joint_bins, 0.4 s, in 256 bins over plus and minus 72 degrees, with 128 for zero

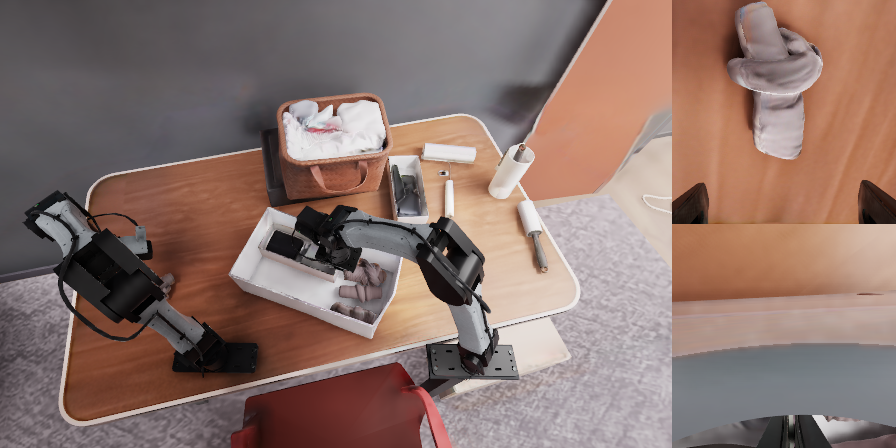R joints 57 117 89 -59 8 78, 235 11 53, 14 -3 -99, -37 -93 -2, 5. L joints 51 98 80 -80 -4 115, 165 532 127, -12 -6 -99, -89 -44 14, 74. Camera -183 7 956, 51 2 -86, 1 -100 -1

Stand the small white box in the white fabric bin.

128 127 128 128 129 128 46 128 128 128 128 128 128 195
